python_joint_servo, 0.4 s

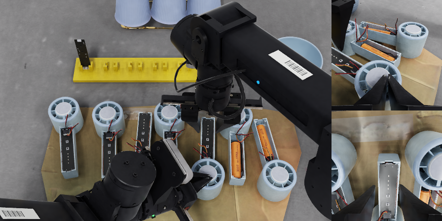R joints 31 133 122 -79 0 34, 388 -75 58, -4 0 -100, -6 -100 0, 28. L joints -48 102 40 37 10 6, 279 -63 68, 45 -78 -43, -87 -50 -1, 0. Camera 2 -1 700, 55 1 -83, 1 -100 0
right.servo_j([0.535, 2.320, 2.125, -1.380, -0.004, 0.596])
right.gripper.move(0.028)
left.servo_j([-0.844, 1.776, 0.700, 0.644, 0.172, 0.100])
left.gripper.move(0.000)

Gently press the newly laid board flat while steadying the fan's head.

right.servo_j([0.566, 2.224, 1.975, -1.330, -0.004, 0.626])
right.gripper.move(0.000)
left.servo_j([-0.845, 1.782, 0.695, 0.619, 0.174, 0.106])
